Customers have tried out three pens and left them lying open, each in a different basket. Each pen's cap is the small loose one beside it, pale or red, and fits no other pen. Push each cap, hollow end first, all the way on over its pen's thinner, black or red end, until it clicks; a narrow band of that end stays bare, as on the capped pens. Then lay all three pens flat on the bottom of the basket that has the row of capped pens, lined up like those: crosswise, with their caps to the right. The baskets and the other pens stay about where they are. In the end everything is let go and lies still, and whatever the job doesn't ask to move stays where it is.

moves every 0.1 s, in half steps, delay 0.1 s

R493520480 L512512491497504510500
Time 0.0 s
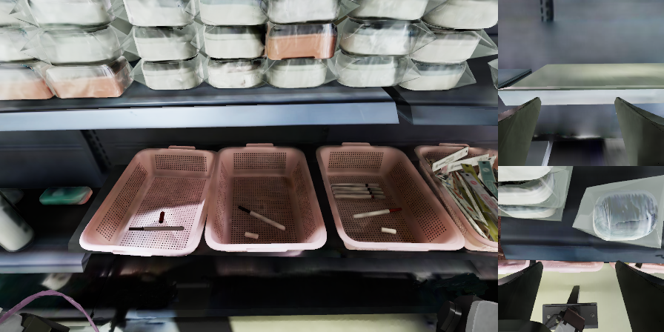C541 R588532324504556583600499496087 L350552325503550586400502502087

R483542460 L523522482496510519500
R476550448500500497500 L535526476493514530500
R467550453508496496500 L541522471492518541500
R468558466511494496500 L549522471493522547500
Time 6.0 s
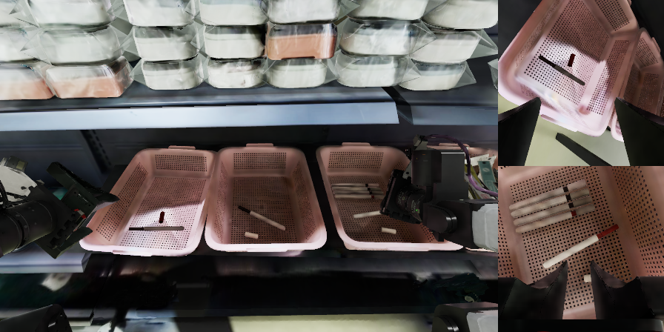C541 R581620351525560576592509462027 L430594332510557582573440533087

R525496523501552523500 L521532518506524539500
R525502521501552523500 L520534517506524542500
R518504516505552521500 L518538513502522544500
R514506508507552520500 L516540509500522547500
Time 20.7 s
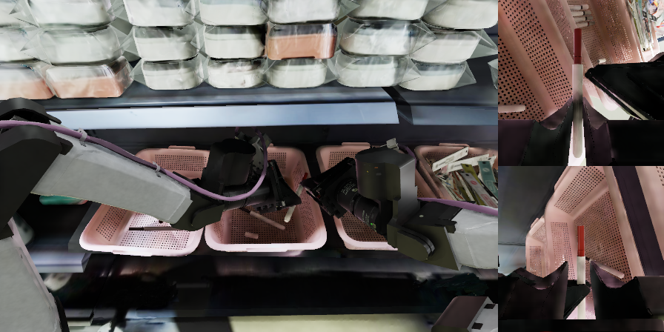C541 R529598349475538589559579483026 L527602343577541550562432460011

R559496464521482478500
R565522463522476464500
R558538468517470453500
R550548480511466448500
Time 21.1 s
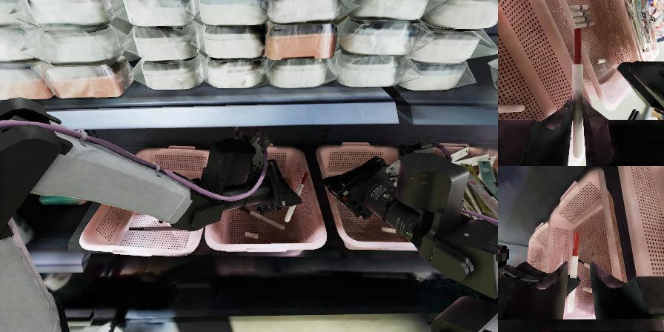C541 R541595346474528592567574496026 L527601343577540550561432461011

R547552487508462446500
R544556495505458446500
R540556497504456448500
R532554497504452451500
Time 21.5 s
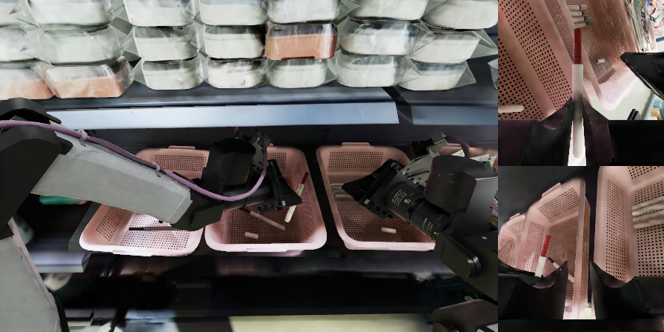C541 R553602347472532590583556506026 L527601343577540550561431461011

R527542497507448453500
R520530497512446454500
R514514501518446456500
R511504506519448457500
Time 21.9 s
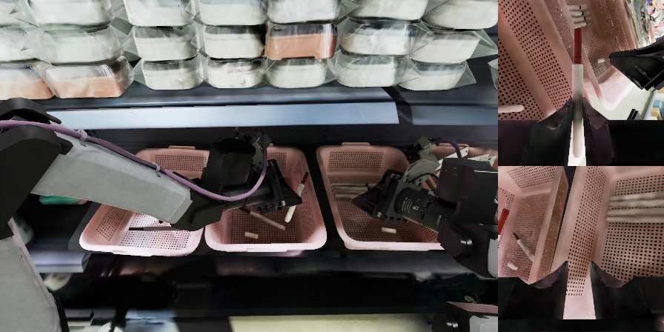C541 R560612345462541583590537523026 L527601343577540549561431461011

R510504507518450456500
R510506510513452455500
R512506514513454455500
R517504520513454455500
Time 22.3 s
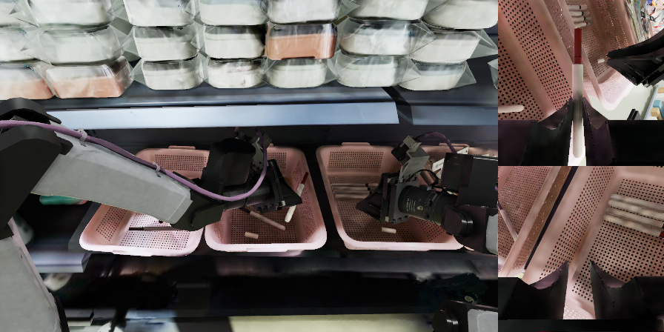C541 R563615345453548574588519543026 L527601343577540549561431461011

R519506521514456458500
R521506523516454457500
R519506524519454461500
R519508521523452462500
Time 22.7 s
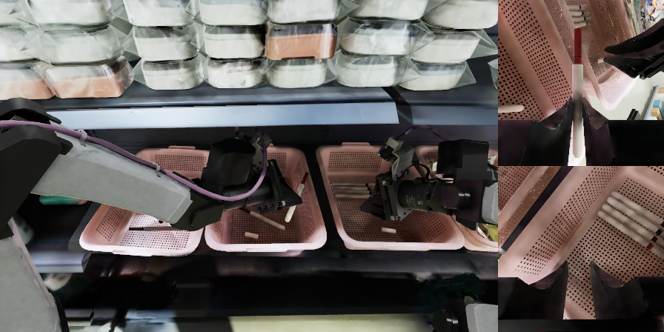C541 R568618347450557565580501561026 L527601343577540549561431461011

R520508520525452463500
R522512511523452465500
R524514508522452464500
R530520500517454463500
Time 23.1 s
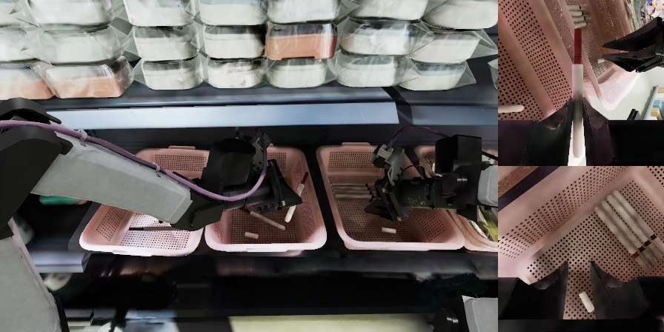C541 R573622348447563557564485576026 L527601343577540549561431461011

R534524495513454462500
R537522490506458465500
R537520490504462468500
R535514493503468472500
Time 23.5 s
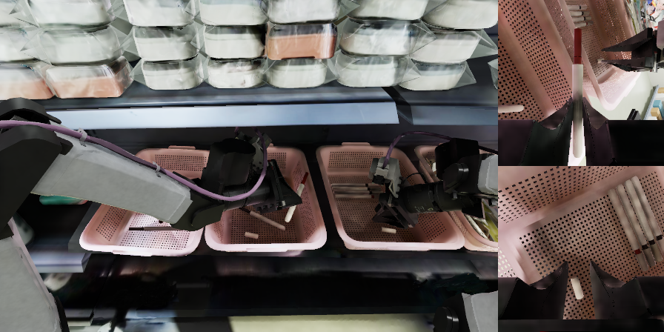C541 R578626344447572545544478587026 L527601343577540549561431461011

R526510499503476480500
R521508498502480484500
R519506494498484489500
R519506491496484489500
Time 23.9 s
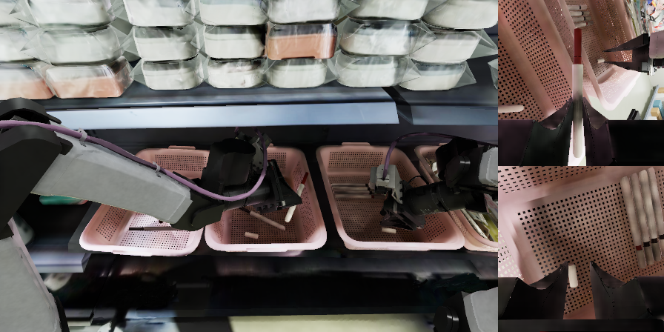C541 R582627343449577539532475591026 L527601343577540549561431461011

R518506493496486492500
R515508493496486492500
R516508492496486492500
R512506494496488495500
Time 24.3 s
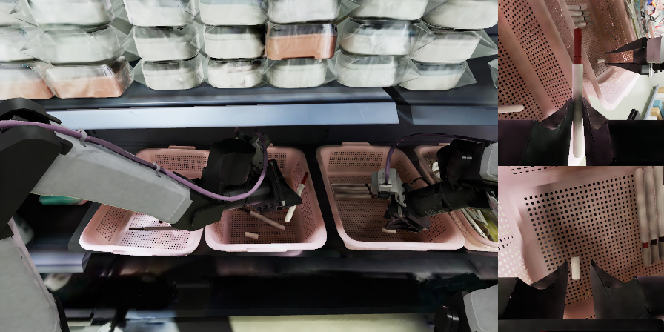C541 R584628341450580533525477594026 L527601343577540549561431461011

R510502500498492496500
R506502502
R505500504
R502502501
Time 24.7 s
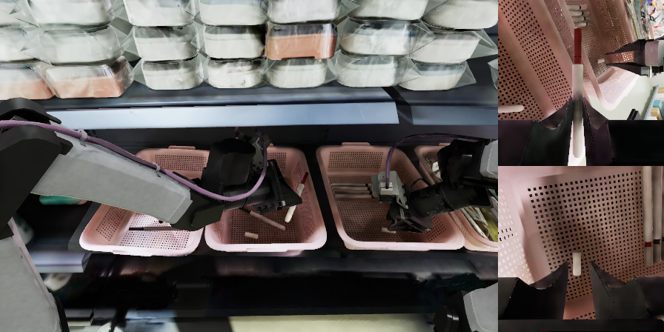C541 R585629341451582531521477595026 L527601343577540549561431461011

R502500501
hold
hold
hold
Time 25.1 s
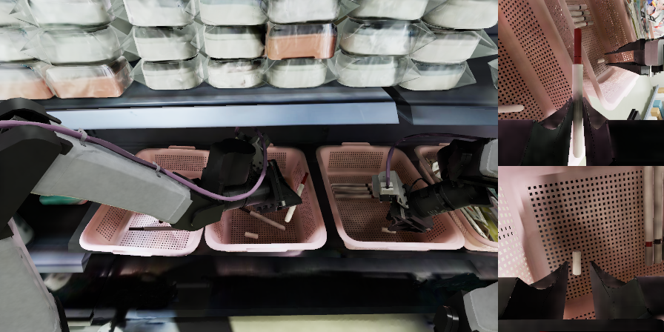C541 R585629341451582530521477595026 L527601343577540549561431461011

hold
hold
R506518499495500504500 L496500499
R513538500488500506500 L492500497500502500490
R510542497486500505500 L488498496500504500490
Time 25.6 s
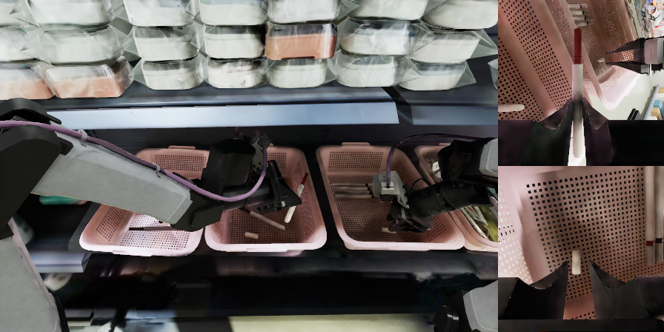C541 R587631341450582528522481596026 L526602343577541549562432461011

R503532500490498503500 L488492496500506500490
R500512503 L489486494503508500490
R500506503 L485482497503506500490
R500506500 L481482499503506500490
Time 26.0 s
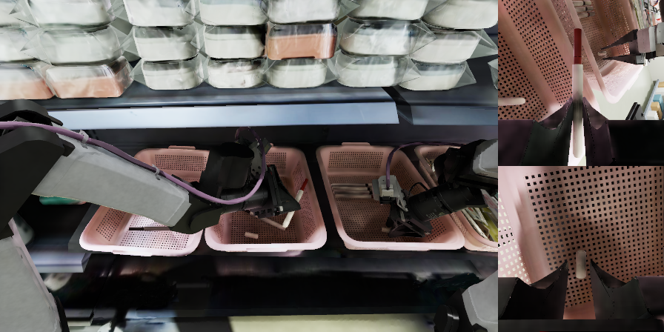C541 R587634340448582524522486597026 L526604341578543546561432460011

R500506500 L481476499504504498490
R498506499 L481472499504504498490
R498506499 L482472497504506498490
R498506499 L481474499506506499490
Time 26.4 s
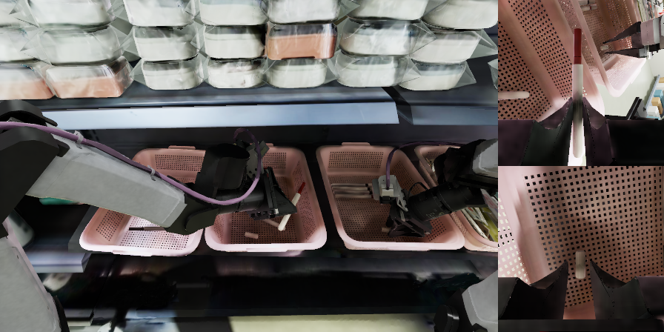C541 R587634340448582524522486597026 L523605340579544543560432459011

R500506497 L481476499506506499490
R501506498500500500474 L481476496504506498490
R501506498500500500474 L481474496504504498490
R500504497500500500489 L480474497503504500490
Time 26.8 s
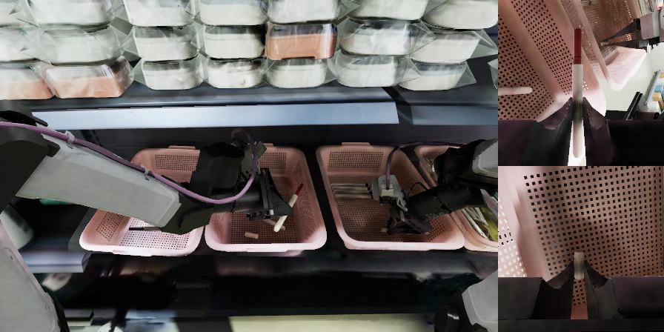C541 R587635340448582524522486597011 L521605338580544541560432457011

R500504497498500499489 L481474499504504498490
R499486494507500498489 L483474500504504498490
R499470494511500496490 L486476499504504498490
R499458494515500496490 L487474500504504498490
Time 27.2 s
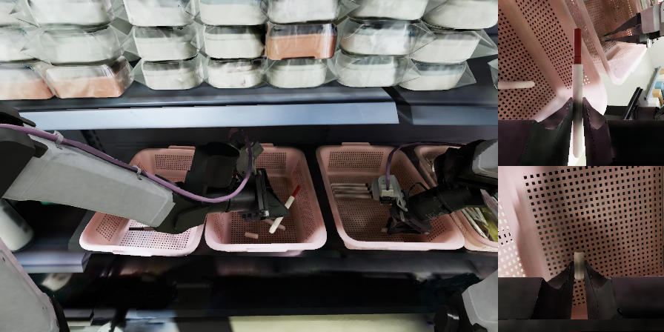C541 R587634340449582525521484596011 L519605337580545539559433456011

R498452499515500496490 L487474500504504498490
R493460502514504501490 L486476502
R488472503512508504490 L488476503
R483478503510512507490 L489476502
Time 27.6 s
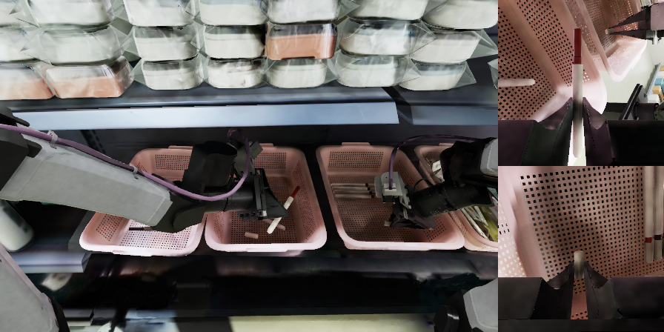C541 R588630342452582531520476595012 L519604337581545538559433455011

R481478509508514509490 L489476502
R478476509509514512490 L489476502
R474476508509514512490 L489476502504502498490
R475478504506512512490 L489476504
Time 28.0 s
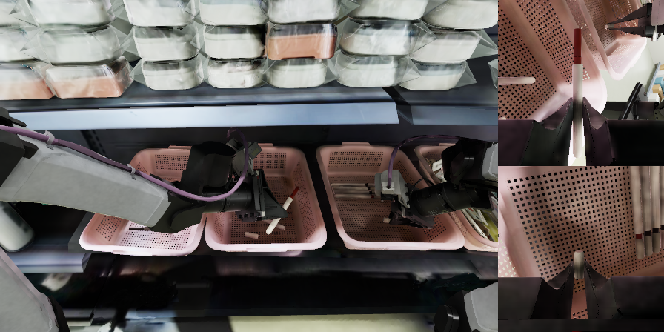C541 R587629344454580539526470592012 L518604336581546537559433455011

R477480498503508510490 L489476504
R481484496501504508490 L492476504
R482484497501502508490 L492476504
R484484498502502507490 L492476504
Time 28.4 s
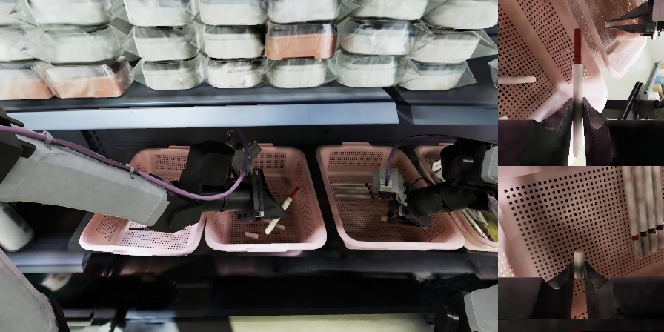C541 R586629344454579540529471591012 L518604336581546537558433454011

R484482498502502507490 L492478504
R485486497502502507490 L495480504
R491492496 L498490503
R494498495
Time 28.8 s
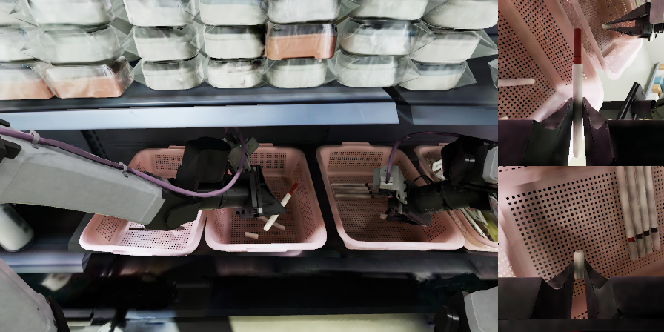C541 R585627345452577542531470590012 L517601337582544538558433453011

hold
hold
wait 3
R488490513509508504490 L497498498
R475480527518518509490 L492498497502502501490
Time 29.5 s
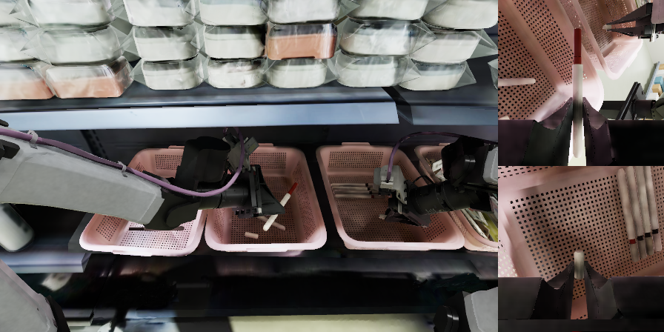C541 R584627345451576543531469590012 L517602337582544538558433453011

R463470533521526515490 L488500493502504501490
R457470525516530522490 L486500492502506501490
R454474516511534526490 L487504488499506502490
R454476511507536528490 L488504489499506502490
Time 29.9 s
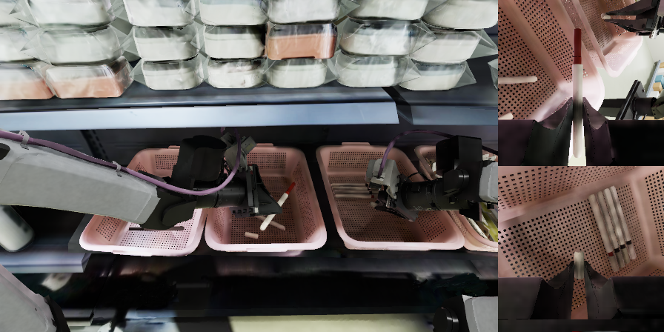C541 R576621351452564561542456579012 L515601336582544536557434452011

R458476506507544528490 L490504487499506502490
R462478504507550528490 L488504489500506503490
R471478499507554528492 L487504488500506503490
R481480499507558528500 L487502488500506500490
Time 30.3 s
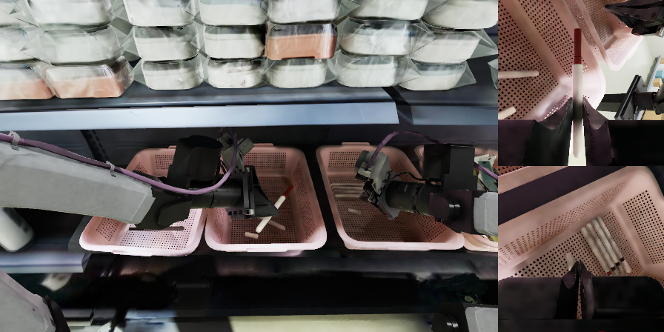C541 R565616352454550574559455567000 L513602335582546534557434451011

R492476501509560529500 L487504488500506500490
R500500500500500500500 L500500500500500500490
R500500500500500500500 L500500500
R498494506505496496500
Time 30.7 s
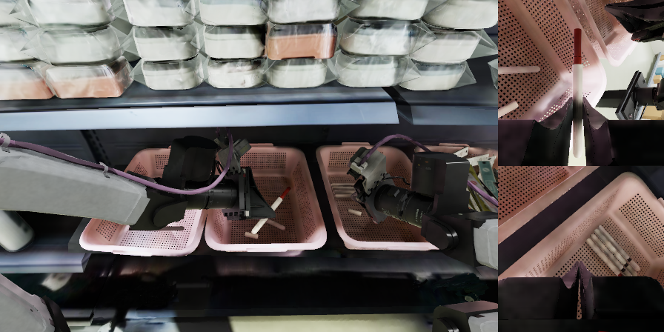C541 R561616349458547578568460561000 L511602334583545533556434450011

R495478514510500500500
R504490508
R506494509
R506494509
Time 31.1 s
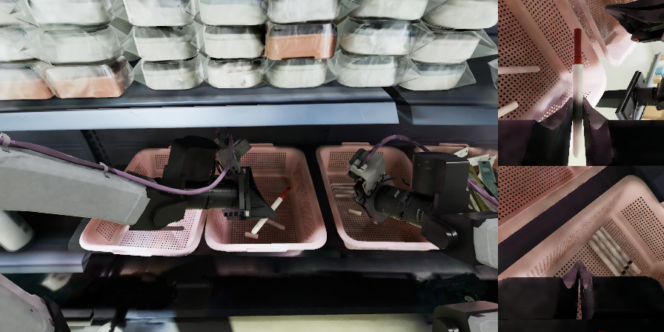C541 R560614350457544579567458561000 L511602334583545533556434450011

R528502516495498496514
R552510521486492492508
R547520527480482490510
R527514535486468492500
R511518533488462493511
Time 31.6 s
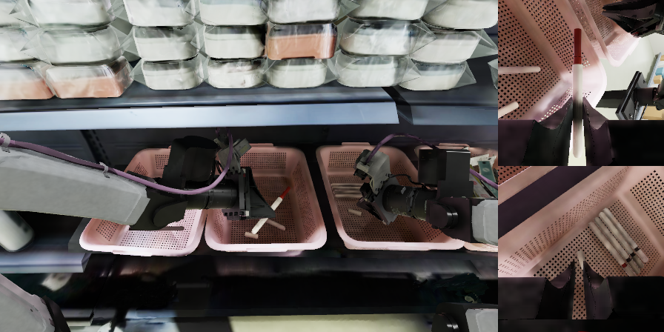C541 R567620351455557568564468569012 L511602335583546533556434450011

R510520527492464494508
R510512527496468495500
R511506528499474494507
R512502531501480496507
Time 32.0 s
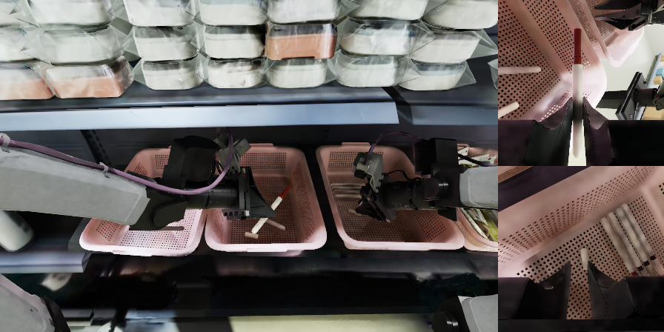C541 R568626352446565554553476582022 L511602335582546534557434451011

R513502530502484497500
R513504527501488496500
R514504525501490496500
R514504525498490496500
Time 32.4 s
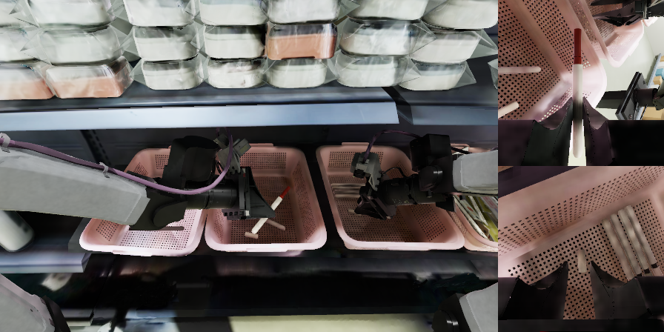C541 R569628354444567548547477585026 L511602335582546534557434451011

R515504523498492496500
R513500522502494497500
R511496518
R511494516
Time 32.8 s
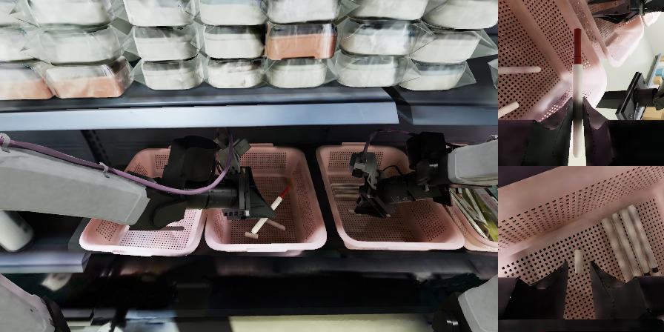C541 R570629355444569545544479587026 L511602335582546534557434451011

R509494514
R509494514
R509494514
R506496512
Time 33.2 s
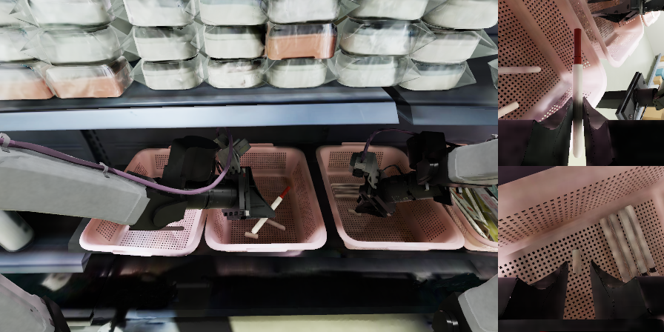C541 R570629356444569546543478587026 L511602335582546534557434451011

R502498507
hold
hold
hold
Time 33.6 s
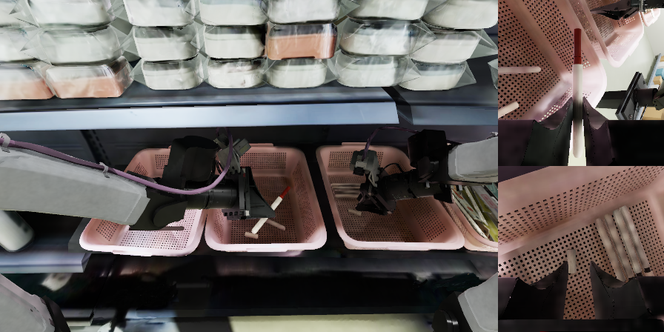C541 R571628357443569546543477587026 L511602335582546534557434451010

hold
R497524498486510505500
R495544496477516508500
R494544495475518507500
R498532499483514503500
R499522504490508500500
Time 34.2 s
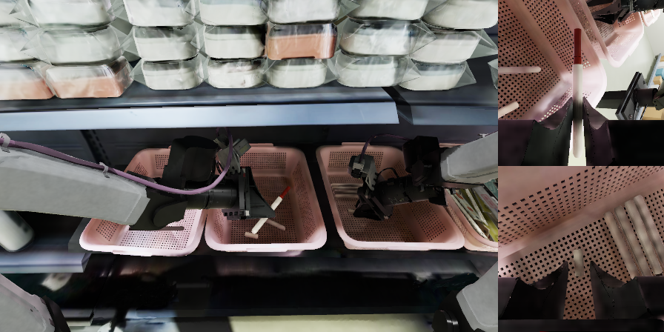C541 R570634355443571542549489586026 L511602335582546534557434451010

R499514504496504499500
R499512502
R498514496
R498512496
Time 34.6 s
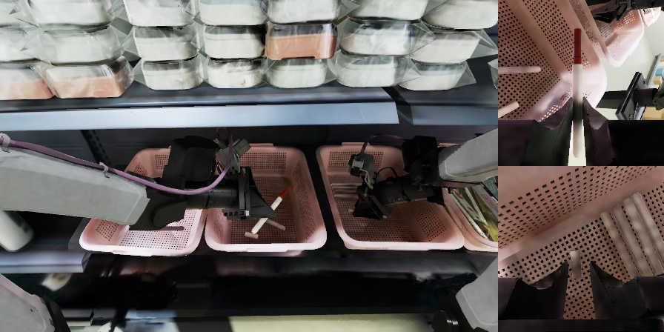C541 R570635356443571542550489586026 L511602335582546534557434451010

R498514496
R499514494
R498514493495502496500
R499514492495502496500
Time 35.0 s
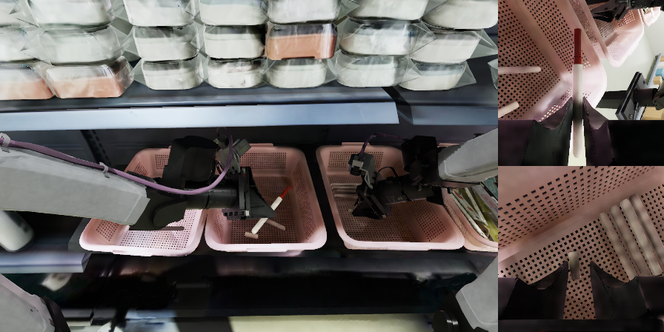C541 R570634357443570543551489585026 L511602335582546534557434451010

R500512490495502496474
R501512488495500496474
R503512490497500498489
R503510490497500498489
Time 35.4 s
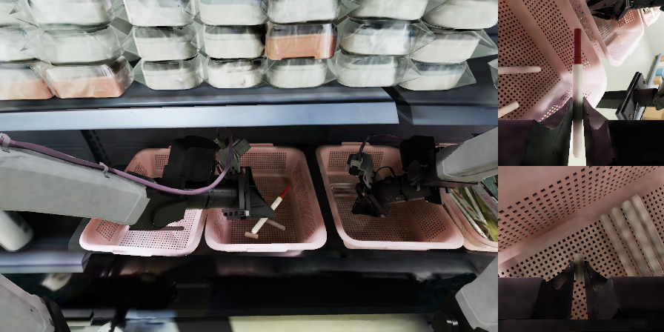C541 R570635357443571542551489585011 L511602335582546534557434451010

R503510490497500498489
R502510491
R502510491
R503480490504500498490
R503450490510500497490
R502452491508500499490
R499454504513500500490
R497462510513498502490
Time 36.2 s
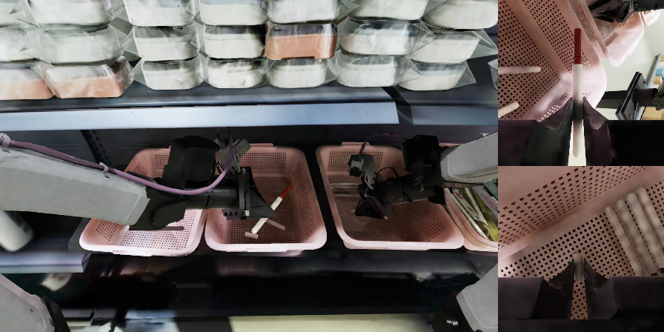C541 R571633354447573542552489585011 L511602335582546534557434451010

R496466509512498504490
R494464511511496506490
R493464510511496506490
R493468510511496506490
